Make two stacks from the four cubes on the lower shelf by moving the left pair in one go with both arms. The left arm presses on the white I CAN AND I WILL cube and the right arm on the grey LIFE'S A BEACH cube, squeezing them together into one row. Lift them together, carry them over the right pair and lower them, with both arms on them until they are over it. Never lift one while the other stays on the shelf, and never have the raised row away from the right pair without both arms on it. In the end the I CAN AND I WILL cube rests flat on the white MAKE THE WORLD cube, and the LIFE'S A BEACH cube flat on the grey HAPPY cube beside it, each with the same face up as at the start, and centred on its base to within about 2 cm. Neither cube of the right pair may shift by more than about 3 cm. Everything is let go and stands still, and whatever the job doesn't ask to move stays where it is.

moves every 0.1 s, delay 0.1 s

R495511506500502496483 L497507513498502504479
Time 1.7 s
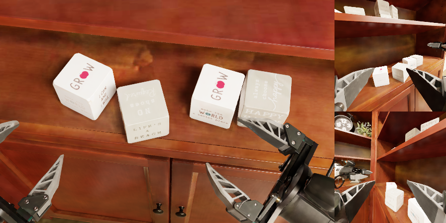C563 R510628301420481557558496581086e577641187 L450633304559507580579512440086e458645194

R489522512500503493483 L493513526496504507479
R486526514500503492491 L493514531495506509489e454499522
R486526515500504491500 L494516531495506510500e451495521
R490518511501503494500 L496513521496505508500
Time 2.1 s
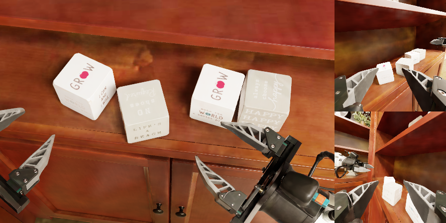C563 R505638306421491561562488578069e575643190 L446640316563520575573517434065e446644201

R489519511501503493500 L497513521496505507500
R487525515500505489500 L496517526494506510500
R490515509500503494500 L498509518496504507500e473490515
R491514509500502494500 L500508516497504507500e473489513
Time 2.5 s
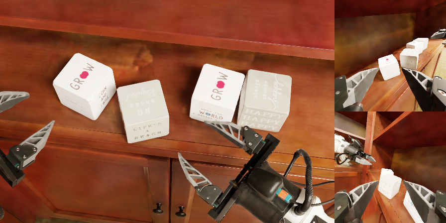C563 R501646310424498564563480575069e572644193 L444644324565531569567520428065e434641210

R489522514500504489500 L499519519494506510500
R491513509500503494500 L499510514496504506500
R492510507501503495500 L501508511497504506500
R492514510501504491500 L502514512495505508500e482487517
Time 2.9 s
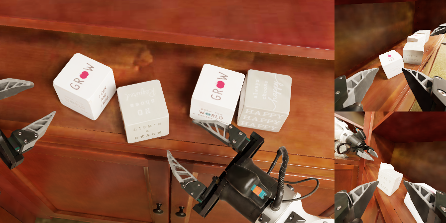C563 R498653315428506569565471571069e570645195 L444650330565543562560521423065e426637216

R491511508500503493500 L501509512496504507500e482486515
R493508507500502494500 L501509509497504507500
R494509507500502494500 L503510507497504507500
R495506507500503495500 L503508506497503506500
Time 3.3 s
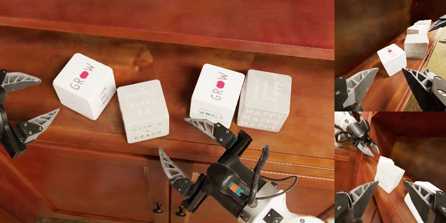C563 R494657318431514571564464568069e568645197 L444655334564553556553523418065e421633221

R496505505500502496500 L502506505497503504500
R496503503501501497500 L501504503498502502500e490491506
R498503503500501497500 L500503503499501503500e489491503
R497503503500502497500 L500506502498502504500
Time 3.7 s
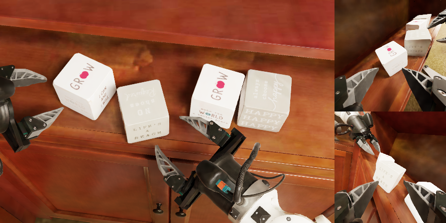C563 R493660319434517573563461567069e566646199 L445656335563558552549522416065e419630225

R497502504501502497500 L503505503498502504500
R496503503500501497500 L502505503498502504500
R498503503500501497500 L502504502498502503500
R498501502 L500502501e494495502
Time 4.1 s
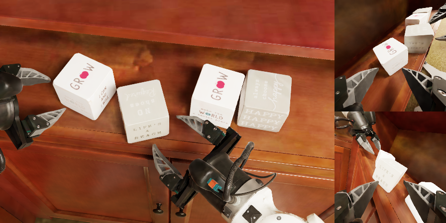C563 R492661320436520575563457565069e565646200 L446659336561562549546522414065e418628227

Le494496500
hold
hold
hold
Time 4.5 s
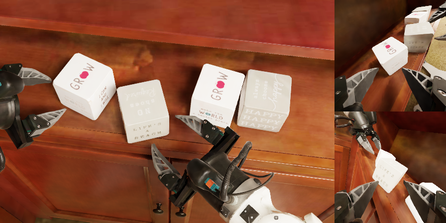C563 R492661320437520575563457565069e565646201 L446659336561563548545522414065e417627228

hold
R496500506 L506500504
R492500511 L511500507
R490499512 L516500508
R489500512 L516500508
R492500508499503499500 L511500504
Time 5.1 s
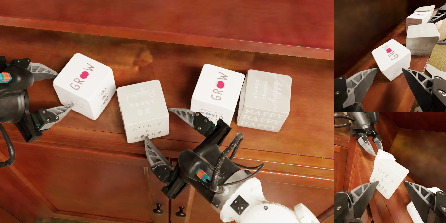C563 R488661325437520575563457565069e562646204 L450659340561563548546522414065e418627229

R496499504499505499500 L505500501501499498500e498501497
R495498502499508499500 L503500499503498494500
R495500503498511499500 L503502497504497493500
R492499503498511499500 L504502498504496492500
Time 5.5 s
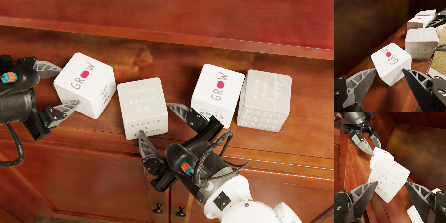C563 R486661327447523582570457557069e556647204 L452659340563557553550522416065e419629228

R493499504498511499500 L505501498504497492500
R493500504498511499500 L504501498505497492500
R495501501499506500500e491499501 L503500498503498495500e505506492
R497501499e506501504 L502501498e502502497
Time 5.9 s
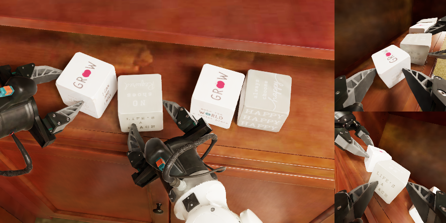C563 R484660329459525588577457548069e548646203 L453659339566548558555522420065e422632224

R499501502499505499500 L503498500502499497500
R498500503499505499500e496500504 L503499500502499497500e504504496
R496499500e504500506 L502501499e503503497
R499501503499505499500 L502500499503499496500
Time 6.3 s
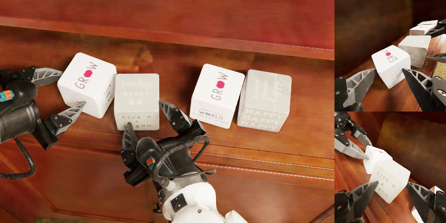C563 R483661329464526589578457545069e548646205 L454659340566545560557522421065e423633222

R498501502499505499500e496499505 L502500499503499496500e504504494
R496499500e505500506 L501502498e502502497
Re511501507 Le501501499
R499500503499505499500 L502500500502498497500
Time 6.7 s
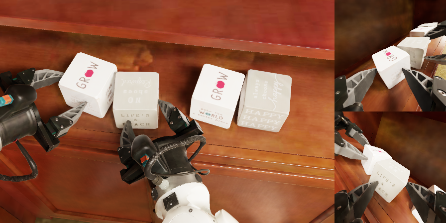C563 R483661330468528591580457541069e548646207 L454659339567541562558522422065e424634221

R498500502499505499500e494499505 L503500500502498497500e504504495
R496499500e504500506 L502501498e502502497
R499501503499505499500 L503499499503499497500
R499500503499505499500e494499505 L503499499503499497500e504503496
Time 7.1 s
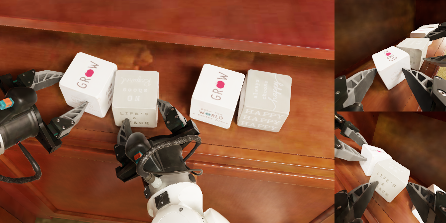C563 R483661331476529593583456535069e548646210 L455658340567536565561522424065e425635220

R496499500e503500506 L502501499e502502498
Re510501507 L500500500e501500500
R499501502499505500500 L502500500502499497500
R499500503499505500500 L502500500502499497500
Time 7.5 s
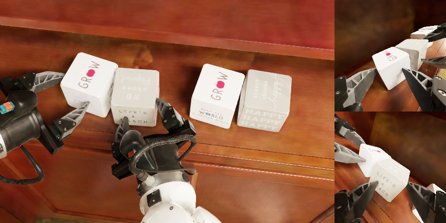C563 R482661331480530593584456532069e547646212 L455658340567533566562522425065e426636219

R497500501e499499504 L501502499e502502497
Re507500506 Le501501498
R500501502500503499500 L501500499502499498500
Re498499505 L501500499502499498500e503503496
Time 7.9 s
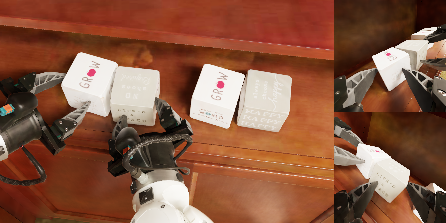C563 R482661332483530594585456530069e546645214 L455659340567531567563522426065e427637218

Re504500507 L501501499e502501498
R500500502499503499500 L502499500502499498500
R497500502 L504499499502499498500
R494500502 L505501497
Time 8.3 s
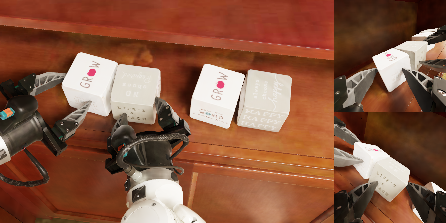C563 R481660333486531594586456527069e545645216 L456659339567529569565522427065e428637217

R497501501e502500504 L504500498e501501498
R496500501 L504500498
R496500501 L506500498
R496500500 L506500498
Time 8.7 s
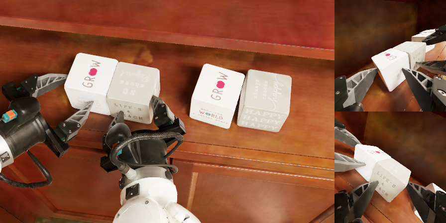C563 R480661333487531594586456526069e544645217 L457659339566528569566523428065e429638217

R496500500 L505501498
R496500499 L505501498
R496500499 L505501498
R496500499 L505501498
R496500499 L505501498
R496500499 L505501498
R496500499 L505501498
R495500499 L507501497
R492500500 L509501496
R492495500 L509497496
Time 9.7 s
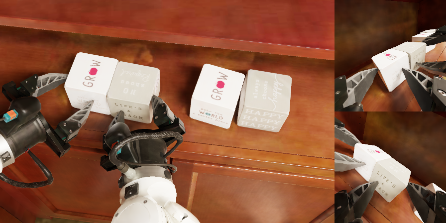C563 R480661334488531594586455525069e543644217 L457659339566528570566523429066e429638216

R492491500 L509493496
R493479500501497502500 L511481496
R494470500502496503500 L512472496501502498500
R497466500504495503500 L515469496502502498500
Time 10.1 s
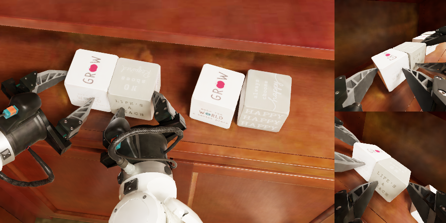C563 R481655334488531594586455526069e545644218 L458652339565528571567522429066e429638215

R499468500504494503500 L517471495502501498500
R502469500504493503500 L521472495502500498500
R504470500504493503500 L523473495502500498500
R506475500503493502500 L525476494502501498500
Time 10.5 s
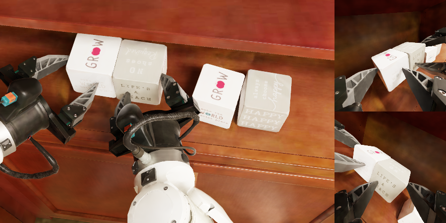C563 R486644335482526595585455528069e551645220 L462642339563526573570522432066e430639215

R507478499502494502500 L526479494501500499500
R501487498501496502500e506500499 L520488494
R494493498500497502500 L514494495501503499500
R490498497500497502500 L511499495500503499500
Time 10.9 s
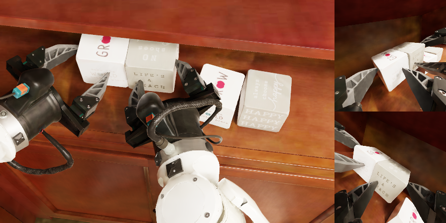C563 R490639336479524595584455530070e555645221 L466637339561525575572523434066e432640214

R490498497500497502500 L511499495500503499500
R490498497500497502500 L511499495500503499500
R490498497500497502500 L511498495500503499500
R490498497500497502500 L511498495500503499500
R490498497500497502500 L511498495500503499500
R490498497500497502500 L511498495500503499500
R490498497500497502500 L511498496501503499500
R490498497500497502500 L511498496501503499500
R490498497500497502500 L511499495500503499500
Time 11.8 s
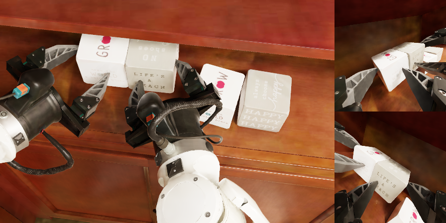C563 R490639336479524595584455530070e556645220 L466637339561525575572523434067e432640214

R490498497500497502500 L511499495500503499500
R499498495500497502500 L520499493500503499500
R509498494500497502500 L530498491500503499500
R519498493500497501500 L540498488500503499500
R523497492500497501500 L545497486501503499500
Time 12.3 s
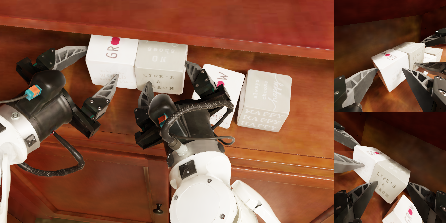C563 R496639335478524595584455531070e561645218 L472637338561526575572522434067e435641213

R520497492500497502500 L543497486501503499500
R520498492500496502500 L543497486500503499500
R523498492500496502500 L546497486500503499500
R520497492500497502500e517498485 L543497486500504498500
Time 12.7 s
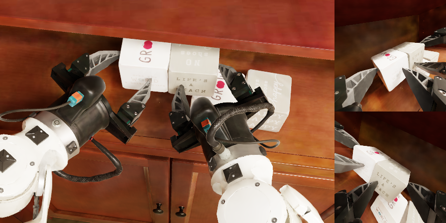C563 R510639334477525594584455532070e571644214 L486637336559526576573523436067e441643211

R520497492501497502500e516497484 L543497485500504498500
R524498491501496502500 L546498485500503499500
R521498492500497501500 L544497485500503499500
R518497493500497501500 L541496485500504498500
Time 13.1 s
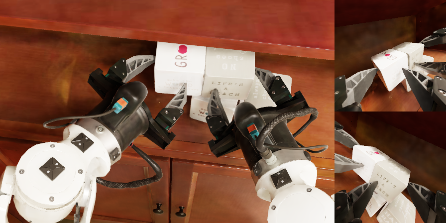C563 R522639332477525594583455532070e579643208 L498637333559526577573523436067e447644210

R515497493500496502500 L538497486500504498500
R513498493500497502500 L536498487500503498500
R503497494501497502500 L527497489500503498500e513501496
R500498495501497501500 L524498490500504499500
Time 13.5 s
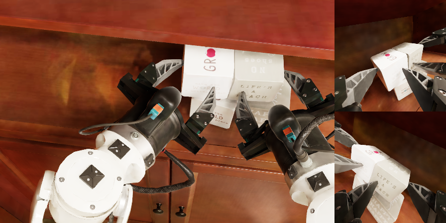C563 R531640331477525594584455532070e585641204 L507637332558525577574523437067e451645209

R500499495500496501500 L523499490500504499500
R500499495500496502500 L523500490500504498500
R497499496500497502500 L520499491500504498500
R494499496500497502500 L518500491500504499500
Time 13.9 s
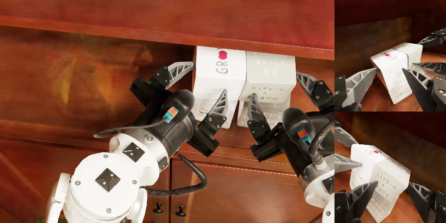C563 R535640330477525594583455532070e588639202 L511637331559525577573523436067e454645208

R494500496500497502500 L518501491500503499500
R494500496501496502500 L518502491500503499500
R492501497501496501500 L516503492500504498500
R490502497500497501500 L514504493499504498500
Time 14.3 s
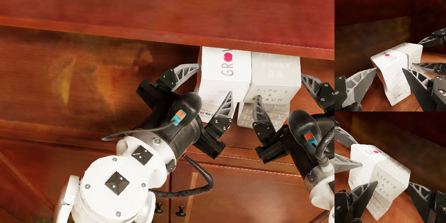C563 R537641330477524594583455532070e588639201 L513638331559525577574524436067e455645208

R489502497500497502500 L513503492499504499500
R489503497500497502500 L512503492499504499500
R489503496499497502500 L512503492499504499500
R489503496499497502500 L512502492499504499500
